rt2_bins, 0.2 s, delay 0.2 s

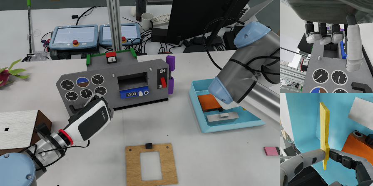R 613 -499 96, 42 -58 -70, -22 69 -69, 5, tips -8 97 230, -5 123 223, -24 81 150, -42 83 144, -64 89 139. L 554 93 157, 76 12 -64, 15 -99 0, 28, tips 6 90 231, 2 140 223, 19 91 151, 38 92 152, 53 88 140. Camera 216 -44 794, 53 -4 -85, -6 -100 1

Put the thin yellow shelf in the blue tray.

0 129 124 126 130 128 125 255 128 128 128 128 128 128 128 128 128 128 128 128 128 128 128 128 128 128 128 128 128 157 128 128 128 128 128 128 128 128 128 128 128 128 128 128 128
